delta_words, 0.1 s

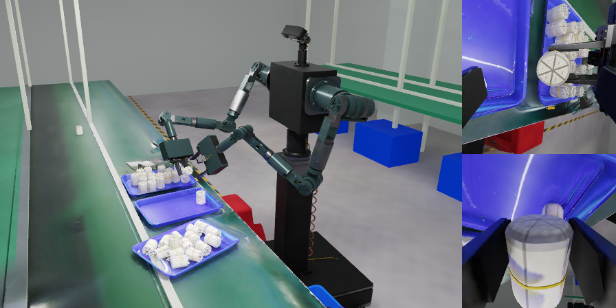R -218 750 1814, 32 82 -47, 70 14 70, 37. L -152 699 1749, -65 66 39, -38 -72 58, 80. Camera 884, 0 34 94, 100 0 0

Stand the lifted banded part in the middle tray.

R right 18 up 1 near 29 tipnear 3 cw 9 tipright 11 close 11 L left 1 down 2 near 8 tipnear 1
